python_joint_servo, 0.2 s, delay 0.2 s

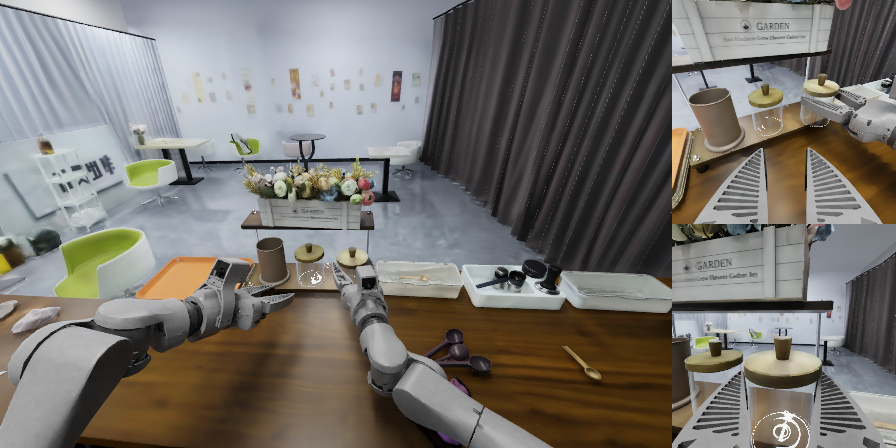R joints -36 -23 -49 -97 27 -1 -39, 706 -15 137, 99 14 -5, 14 -99 0, 94. L joints 60 25 -11 -144 -20 70 -24, 563 168 158, 77 -41 -49, -48 -88 -1, 52. Base. Camera 54 22 609, 89 1 -46, 0 -100 -2
right.servo_j([-0.626, -0.395, -0.848, -1.689, 0.475, -0.023, -0.685])
right.gripper.move(0.094)
left.servo_j([1.045, 0.432, -0.193, -2.511, -0.347, 1.227, -0.416])
left.gripper.move(0.052)
base.move(0.000, 0.000, 0.000)

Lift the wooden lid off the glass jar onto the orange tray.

right.servo_j([-0.660, -0.411, -0.863, -1.736, 0.457, -0.024, -0.704])
right.gripper.move(0.087)
left.servo_j([1.006, 0.471, -0.163, -2.482, -0.361, 1.227, -0.447])
